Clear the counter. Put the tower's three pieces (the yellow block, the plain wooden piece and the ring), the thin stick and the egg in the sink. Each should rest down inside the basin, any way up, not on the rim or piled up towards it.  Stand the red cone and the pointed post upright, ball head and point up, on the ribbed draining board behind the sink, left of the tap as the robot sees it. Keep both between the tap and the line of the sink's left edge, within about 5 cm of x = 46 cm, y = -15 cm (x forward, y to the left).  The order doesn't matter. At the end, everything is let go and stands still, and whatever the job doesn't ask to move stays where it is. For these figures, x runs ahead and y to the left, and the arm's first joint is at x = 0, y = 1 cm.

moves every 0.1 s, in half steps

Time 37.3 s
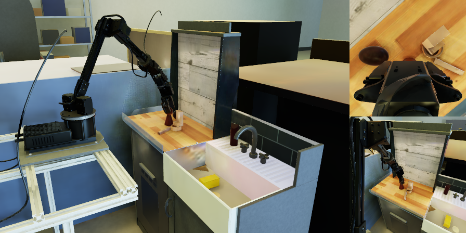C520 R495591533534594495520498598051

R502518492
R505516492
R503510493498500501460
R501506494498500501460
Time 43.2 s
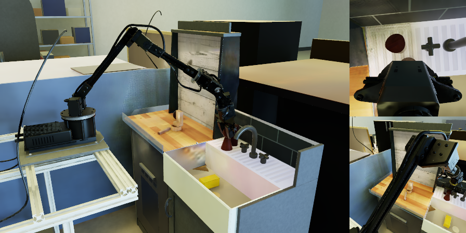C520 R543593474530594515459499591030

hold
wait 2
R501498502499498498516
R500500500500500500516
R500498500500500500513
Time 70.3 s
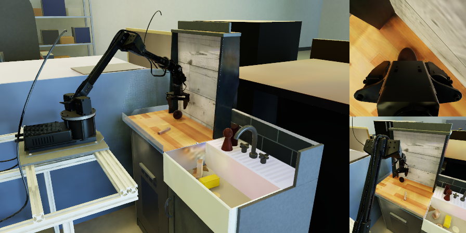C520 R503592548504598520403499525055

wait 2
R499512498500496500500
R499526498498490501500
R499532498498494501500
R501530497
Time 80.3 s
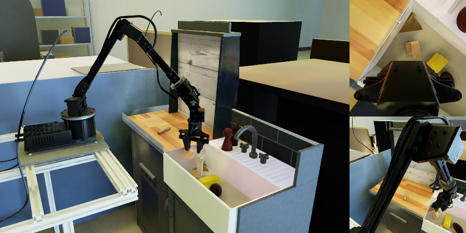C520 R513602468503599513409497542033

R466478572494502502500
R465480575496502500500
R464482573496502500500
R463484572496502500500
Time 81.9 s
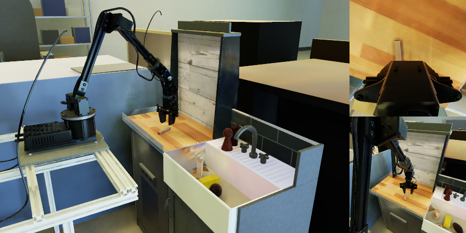C520 R491595508500600503421498561033

R484514522497498502500
R488508515
R489512509
R493514507
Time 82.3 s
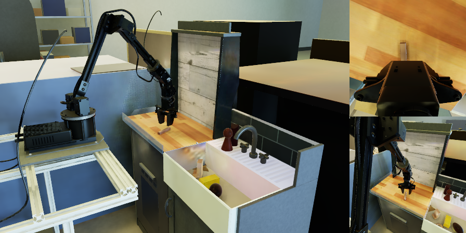C520 R490597510499600502421498561033

R493516507498498501500
R493518507
R494516506
R494510506
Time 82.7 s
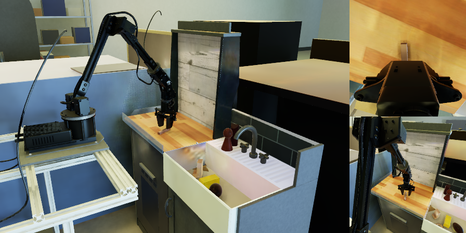C520 R489600510498600501421498562033

R496504505
R497502507
R494502506
R494502506
R496502505
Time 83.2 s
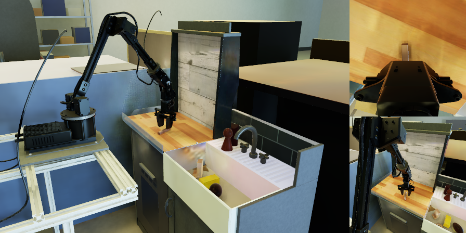C520 R489600511498600501421498561033

R497502502
hold
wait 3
R498508501
R500514500
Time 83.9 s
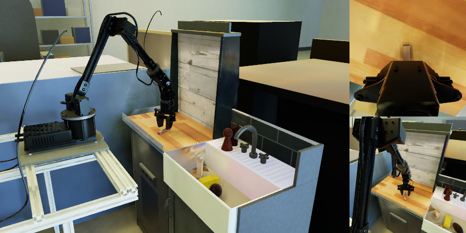C520 R489601511499600501421498561033

R498514501
R497514499
R498514501
R500516500
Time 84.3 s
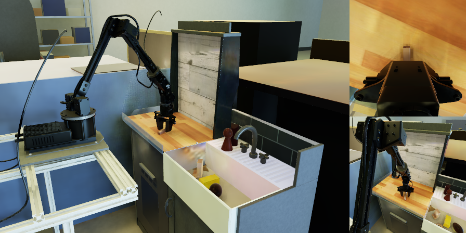C520 R489604511499600501421498561033

R500512500
R500504500500502500467
R500502500500502500467
R500500500500500500482
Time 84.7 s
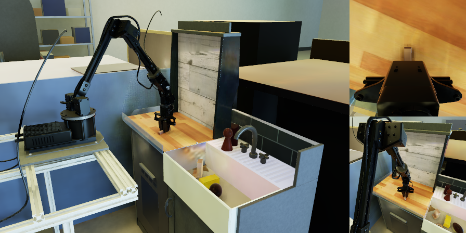C520 R489604511499600501421498561010

R500500500500500500491
R500502500500500500491
R500502500500500500491
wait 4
R502480499
R501460497
R515454476500504500491
R527454454502510499491
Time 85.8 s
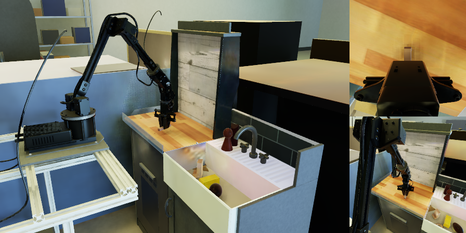C520 R490600511499600502421498562010

R535472437502514499491
R542486425500518500491
R540498422498518501491
R538500423500518500491
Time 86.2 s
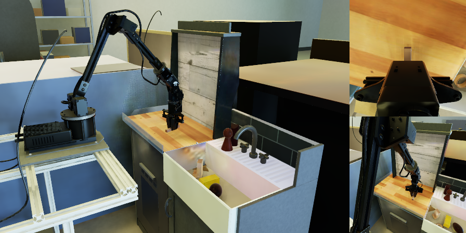C520 R497598499500600502427499568010

R537502421500518500491
R535506421499518503491
R537506424498518501491
R538506423500518500491
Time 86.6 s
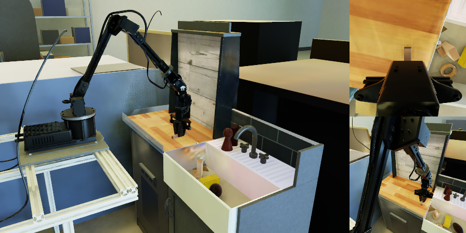C520 R503599486499600501434498575010

R536508422501516502491
R538508423500518500491
R538510423500518500491
R535512425501518502491
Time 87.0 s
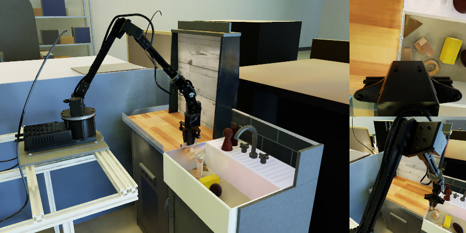C520 R511601474500600502441499581010

R535514425501518502491
R534514423501518502491
R532514425501518502491
R532514425501518502491
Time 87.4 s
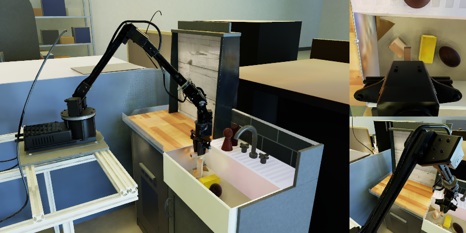C520 R519604461501600502449499586010

R530514424501518502491
R530514424499518503491
R531514426501516502491
R531516426501516502491
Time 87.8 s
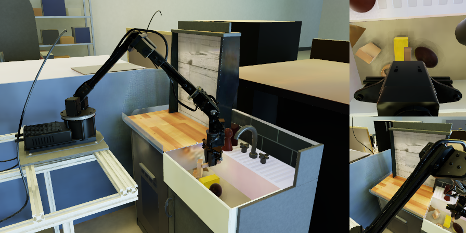C520 R526607449502600502458499591010

R531518426501518502491
R532520427501518502491
R536526434501516502491
R537534438501516502491
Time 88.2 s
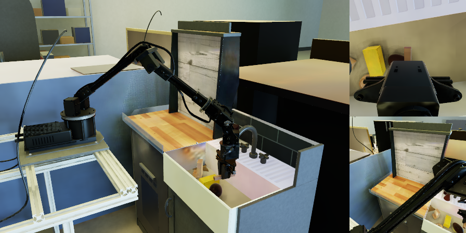C520 R535612438502600502467499594010

R531542456501516502491
R523544473502514503491
R512540482500510504491
R507532488501506502491
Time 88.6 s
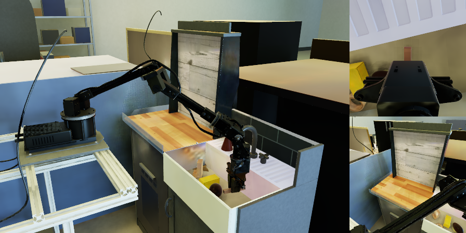C520 R541620434502600502473499596010

R502526492
R499522491
R500512493501504502491
R497508492
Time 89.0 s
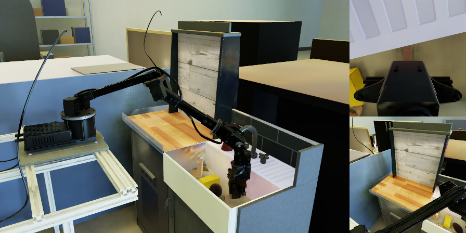C520 R541624433502600502474499596010

R497510492
R500510493
R497512492
R497512492
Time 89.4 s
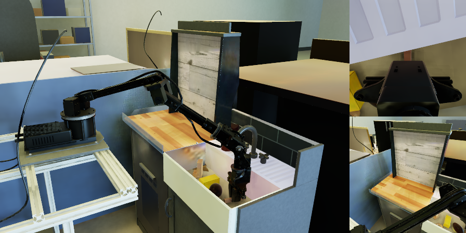C520 R541627433501600502474498597010

R497506492
R500500493500502500515
R500496493500502500515
R497496492501502502512
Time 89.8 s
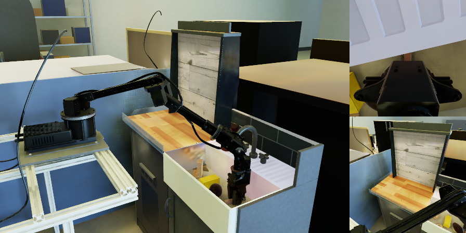C520 R541628433501600502474498597023

R498494494
R500494493
R498496494
R498498494
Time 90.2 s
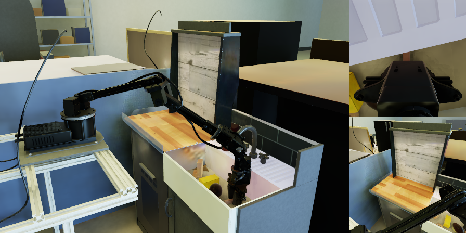C520 R541627433501600502474498597024

R498498497
hold
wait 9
R502476499
R501452502
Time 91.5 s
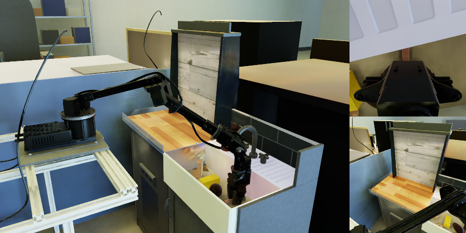C520 R541626433500600502475498597024

R500420500499500498531
R503394498499500498531
R500382500499500498518
R493384500
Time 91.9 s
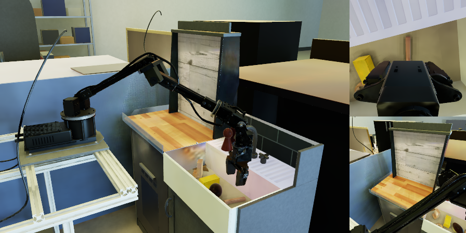C520 R540606433500600503474497597055

R479408501
R473430503
R481462500
R494484499
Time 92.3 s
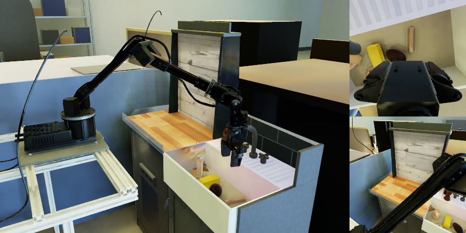C520 R536595434500600503474498597055

R498498497
hold
hold
hold
hold
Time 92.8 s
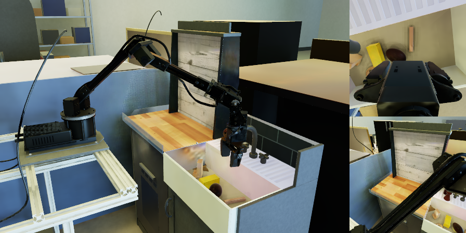C520 R536595434500600503475497597055

hold
hold
hold
hold
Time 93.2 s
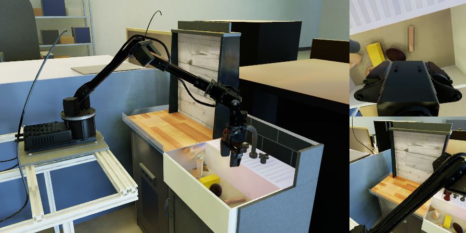C520 R536595434500600503475498597055

hold
hold
hold
hold
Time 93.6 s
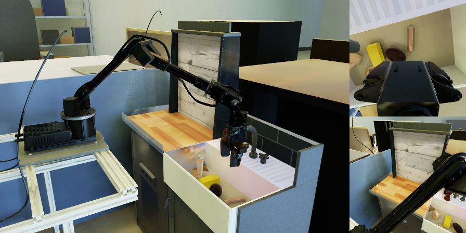C520 R536595434500600502475498597055

hold
hold
hold
hold
